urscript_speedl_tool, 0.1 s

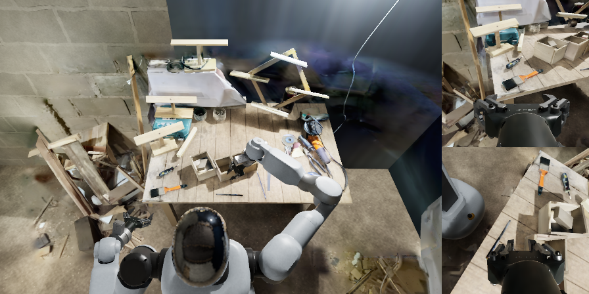R 42 1227 642, -41 91 0, -45 -20 87, 32. L -395 1239 456, 21 58 79, 96 2 -27, 102. Camera 1369, 0 83 56, 100 0 0

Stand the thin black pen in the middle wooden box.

speedl(in_tool([-0.131, -0.189, 0.051, -0.07, 0.14, 0.96]), a=5) # right
rq_move(179) # right
speedl(in_tool([0.000, 0.000, 0.000, 0.00, 0.00, 0.00]), a=5) # left
rq_move(0) # left
